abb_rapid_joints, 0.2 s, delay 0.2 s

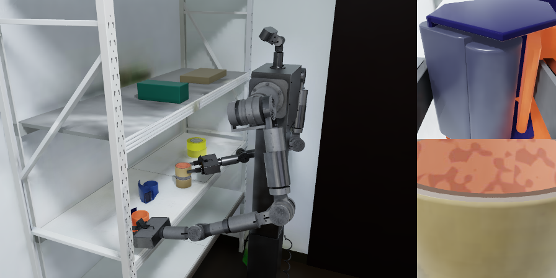R joints 91 -100 -118 -76 -2 0 -7, 420 66 96, 86 50 -14, 50 -86 0, 79. L joints 105 75 -94 -80 9 -12 -25, 433 618 52, 98 2 -21, 2 -100 0, 39. Camera -332 1656 900, 35 -87 -34, -93 -37 0
T_ROB_R: MoveAbsJ [90.5,-100.2,-118.4,-76.5,-2.2,0.1,-6.8], vmax, fine, tool0;
T_ROB_R: g_MoveTo 79.1;
T_ROB_L: MoveAbsJ [104.7,75.3,-93.8,-80.2,9.3,-12.2,-24.6], vmax, fine, tool0;
T_ROB_L: g_MoveTo 39.4;

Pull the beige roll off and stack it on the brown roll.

T_ROB_R: MoveAbsJ [90.8,-99.9,-118.5,-75.5,-2.3,-0.7,-6.6], vmax, fine, tool0;
T_ROB_R: g_MoveTo 71.3;
T_ROB_L: MoveAbsJ [104.2,75.6,-93.8,-78.7,9.3,-13.5,-24.2], vmax, fine, tool0;
T_ROB_L: g_MoveTo 0.0;
